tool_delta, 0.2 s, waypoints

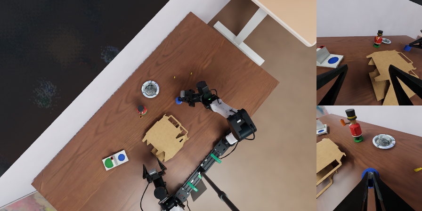R 129 1259 210, -84 54 1, 5 6 100, 12. L -51 1199 -176, -39 28 88, 89 -13 44, 88. Camera 1345, -1 99 13, 100 1 0

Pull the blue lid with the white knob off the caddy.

R544471499515507484488 L510524520484500507494
